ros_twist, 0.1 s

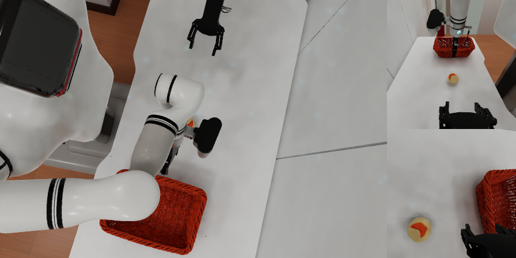R 245 -91 116, -3 -39 -92, -17 -91 39, 62. L 267 247 187, -7 -70 -71, -99 10 0, 62. Camera 320 -104 892, -4 16 -99, 97 23 0

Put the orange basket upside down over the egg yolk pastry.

right_twist: {linear: {x: -0.012, y: -0.112, z: 0.006}, angular: {x: -0.18, y: 0.12, z: 0.22}}
right_gripper: {position: 0.062}
left_twist: {linear: {x: 0.000, y: 0.000, z: 0.000}, angular: {x: 0.00, y: 0.00, z: 0.00}}
left_gripper: {position: 0.062}
